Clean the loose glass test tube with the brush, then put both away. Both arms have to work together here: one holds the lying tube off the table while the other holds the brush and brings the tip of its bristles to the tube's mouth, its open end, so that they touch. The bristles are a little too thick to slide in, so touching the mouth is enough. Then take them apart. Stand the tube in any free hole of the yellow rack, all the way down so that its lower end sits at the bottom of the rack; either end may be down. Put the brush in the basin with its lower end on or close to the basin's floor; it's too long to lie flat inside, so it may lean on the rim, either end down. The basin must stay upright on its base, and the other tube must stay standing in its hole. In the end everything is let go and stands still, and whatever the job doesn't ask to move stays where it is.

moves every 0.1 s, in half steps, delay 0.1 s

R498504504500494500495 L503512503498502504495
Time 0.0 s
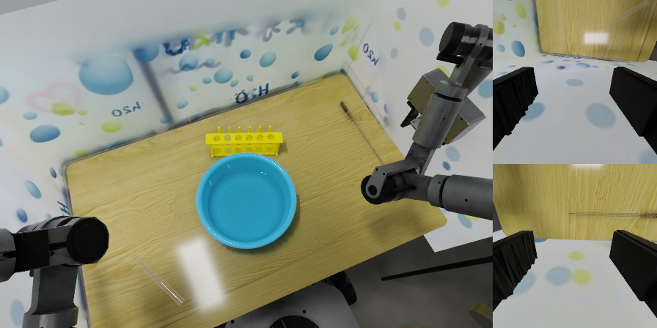C566 R604672349504600499457503590072e579651310 L397610274486596524540528413072e441597268

R495504511503488499495 L504526511497508507495
R490510518503476497495 L508552517494514513495
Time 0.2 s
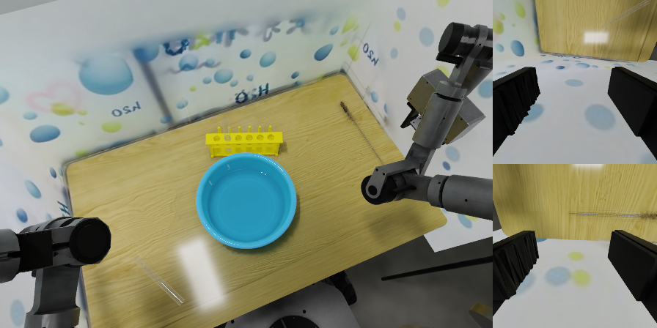C566 R604673349504600499455503589068e579651310 L398611274485596524539528412068e442599268

R485516524502464496495 L510572522493518517495e554576491
R483520530502456496495e500506491 L514592528491522520495e557602479
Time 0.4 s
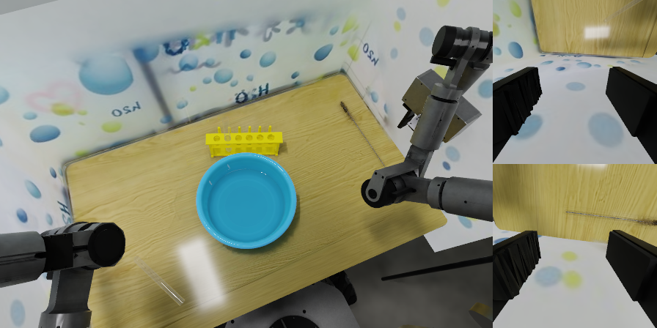C566 R603674351506600500445503584064e580652309 L398617276480595522533528410063e446606267

R483522534502452494495e501508492 L519606532488526523495
R480522535502450494495 L517610531487526525495
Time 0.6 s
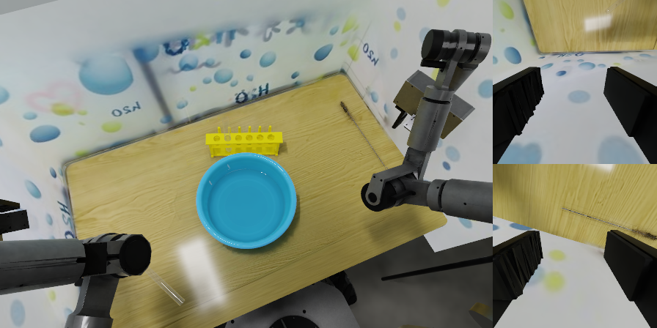C566 R601677354508600501431505572060e580653308 L399627279474594521523527406059e452617265

R481524533502450494495 L519610532487526525495e526634439
R482526531502452496495 L525608522487526520495e510626432
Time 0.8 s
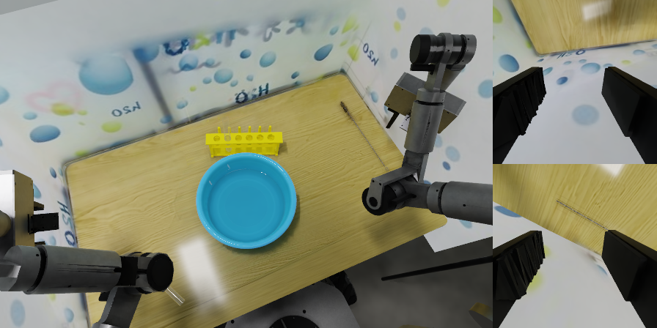C566 R599680358510599503418506558056e581655307 L401639283466592520511525404055e457631259

R482526531502454496495 L526606511486526518495
R483528530503458497495e535524500 L541598496486526507495
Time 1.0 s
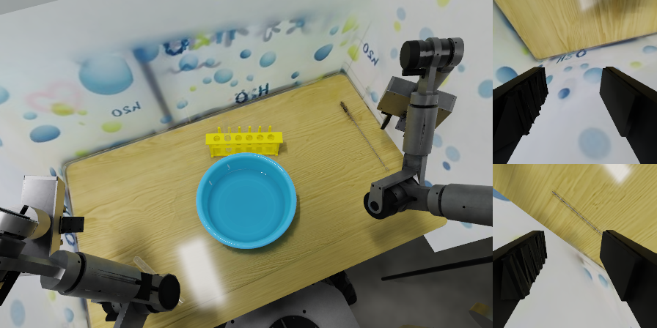C566 R597683361510599505409507541051e583657307 L403650285461590519501521402051e458644252

R484530526503460497495e539526500 L554594482483526499495e507572433
R489530526503464497495 L559586469483528493495e494566439
